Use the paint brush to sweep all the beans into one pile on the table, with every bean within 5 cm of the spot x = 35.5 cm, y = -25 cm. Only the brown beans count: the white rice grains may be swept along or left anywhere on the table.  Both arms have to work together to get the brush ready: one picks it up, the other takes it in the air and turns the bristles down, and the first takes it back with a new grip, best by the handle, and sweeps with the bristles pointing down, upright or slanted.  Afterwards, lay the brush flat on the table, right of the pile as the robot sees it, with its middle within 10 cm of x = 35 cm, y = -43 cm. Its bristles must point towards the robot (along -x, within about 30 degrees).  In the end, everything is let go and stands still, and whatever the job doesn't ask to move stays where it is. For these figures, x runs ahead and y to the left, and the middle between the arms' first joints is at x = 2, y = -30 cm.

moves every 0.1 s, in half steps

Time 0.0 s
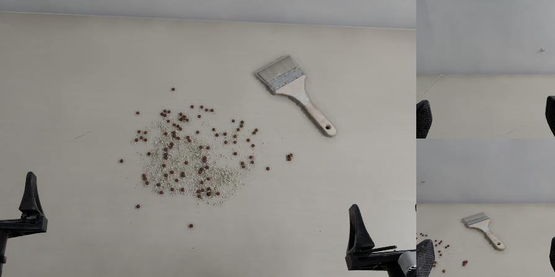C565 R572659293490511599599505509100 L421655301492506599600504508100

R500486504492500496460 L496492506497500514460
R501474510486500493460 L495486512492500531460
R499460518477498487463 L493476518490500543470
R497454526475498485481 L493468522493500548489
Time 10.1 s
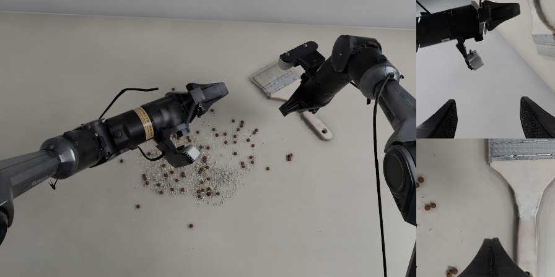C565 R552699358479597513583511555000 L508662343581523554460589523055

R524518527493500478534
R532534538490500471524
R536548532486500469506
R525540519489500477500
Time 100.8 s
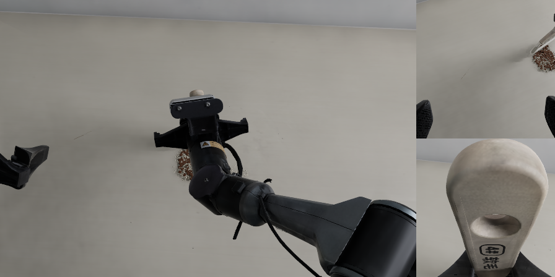C565 R498676346484546587598501518019 L432640311526575561591501459099

hold
hold
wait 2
R520492505497494514490
R541484510494490528490
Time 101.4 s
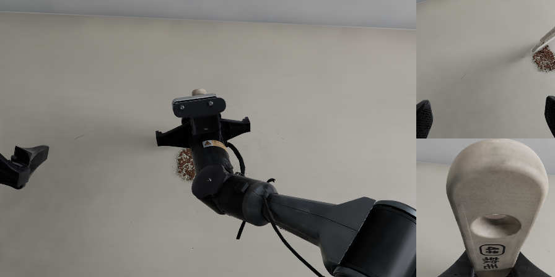C565 R499675347482545587598504518019 L432640311526575561591501459099

R553484519486488541490
R555490523482488543490
R552498525474490540490
R548506527468492536490
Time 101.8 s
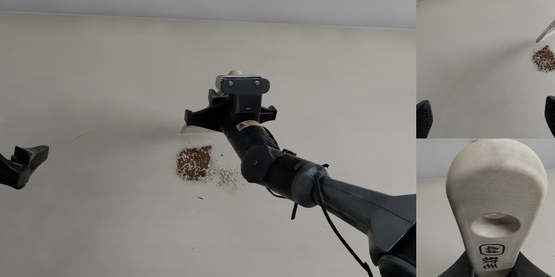C565 R509671352467546582593530520019 L432640311526575561591501459099

R542516532460496528490
R536522536453500523490
R530524540451500515490
R526536541449502511490
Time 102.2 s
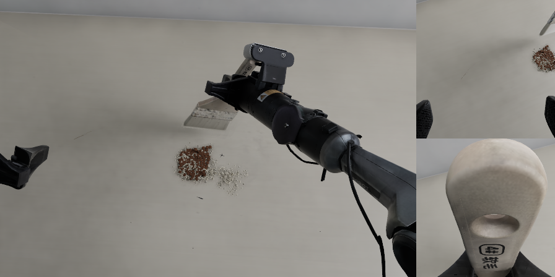C565 R514671359460558571588547511019 L432640311526575561591501459099

R522548535448508499490
R520552529449510489490
R515548517457520478490
R515544509464524470490
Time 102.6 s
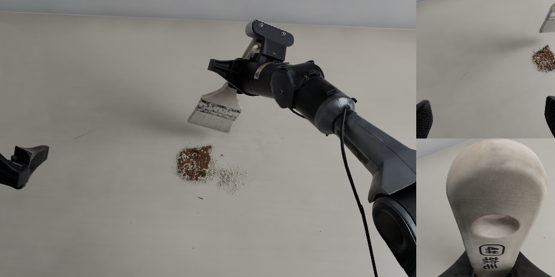C565 R516676365465573559589545497019 L432640311526575561591501459099

R514536499476532463490
R507532490484532461490
R505526482492534460490
R505522480500536462490
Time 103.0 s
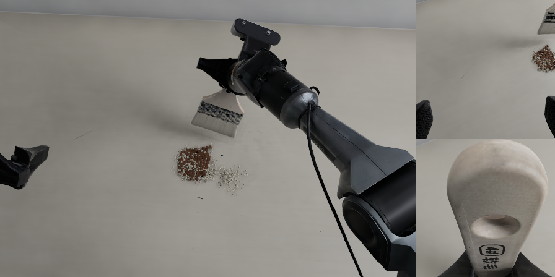C565 R517678364492582557594525477019 L432640311526575561591501459099

R505518476508536461490
R505514474514534463490
R502510468520532463490
R500506466524530465490
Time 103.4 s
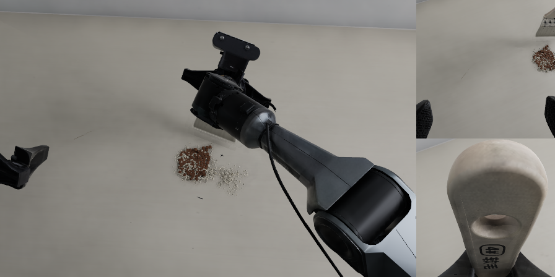C565 R515678360516575564593510465019 L432640311526575561591501459099

R498506462530526466490
R498506460532522466490
R504532472523516475490
R513556483511510481490
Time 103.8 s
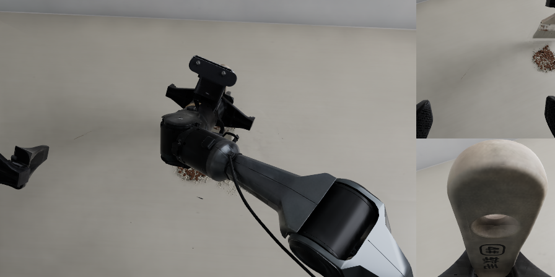C565 R511678355529562573591506459019 L432640311526575561591501459099

R511554483494506492490
R507542480484506499490
R495528474476504503490
R490530469472504508490
